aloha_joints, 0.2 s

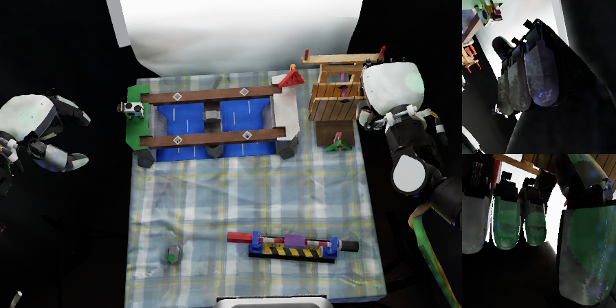R joints -26 -57 68 -122 -34 69, 569 -200 133, 32 62 -72, -94 11 -32, 0, tips 51 84 60, 57 59 70, 29 84 -6, 46 77 -14, 60 74 -27. L joints 34 -38 76 30 -22 -5, 488 322 167, 6 -75 -66, 100 1 8, 56, tips 22 -112 81, 27 -33 87, 19 -76 9, 36 -75 -1, 51 -74 -12. Camera 165 -7 924, 36 6 -93, 1 -100 -6
[0.591, -0.668, 1.323, 0.528, -0.393, -0.090, 0.59, 0.022, -0.112, 0.081, 0.027, -0.033, 0.087, 0.019, -0.076, 0.009, 0.036, -0.075, -0.001, 0.051, -0.074, -0.012, -0.461, -1.000, 1.192, -2.121, -0.594, 1.206, 0.00, 0.051, 0.084, 0.060, 0.057, 0.059, 0.070, 0.029, 0.084, -0.006, 0.046, 0.077, -0.014, 0.060, 0.074, -0.027]

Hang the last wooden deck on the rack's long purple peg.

[0.591, -0.668, 1.323, 0.528, -0.393, -0.090, 0.64, 0.022, -0.111, 0.081, 0.027, -0.033, 0.087, 0.019, -0.076, 0.009, 0.036, -0.075, -0.001, 0.051, -0.074, -0.012, -0.459, -1.006, 1.201, -2.124, -0.589, 1.206, 0.00, 0.051, 0.085, 0.060, 0.057, 0.058, 0.070, 0.029, 0.084, -0.006, 0.046, 0.077, -0.014, 0.060, 0.074, -0.027]
